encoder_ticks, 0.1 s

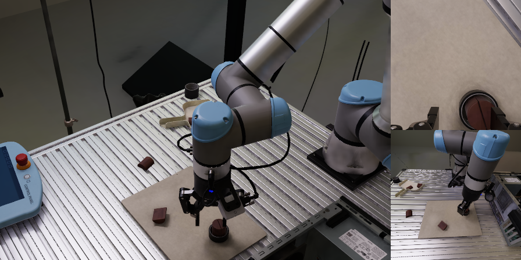R joints 72 -81 123 -131 -94 -68, 464 -27 60, -5 -6 -100, -77 64 0, 53. Camera 931 535 891, -47 -63 -62, -80 60 0
2872,1129,3449,557,975,1274,53

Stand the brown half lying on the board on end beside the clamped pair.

2943,1293,3187,778,774,1376,46
